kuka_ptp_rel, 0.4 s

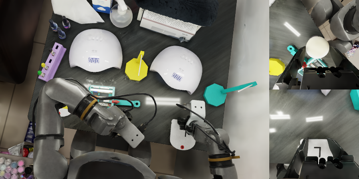R joints -1 -63 7 -14 92 67 -28, 191 -255 15, 22 3 -98, 7 -100 -1, 50. L joints -79 27 -81 -39 -42 76 -34, 128 -19 62, -14 -22 -97, -83 56 0, 63. Camera 146 30 859, 15 -9 -99, 17 -98 11

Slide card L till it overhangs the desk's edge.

R: PTP_REL {A1 2.59, A2 -0.30, A3 -1.43, A4 -1.78, A5 -0.13, A6 -0.49, A7 0.12}
R: GRIP(50.1)
L: PTP_REL {A1 -0.17, A2 -1.16, A3 0.05, A4 0.47, A5 -0.25, A6 1.06, A7 0.35}
L: GRIP(78.3)
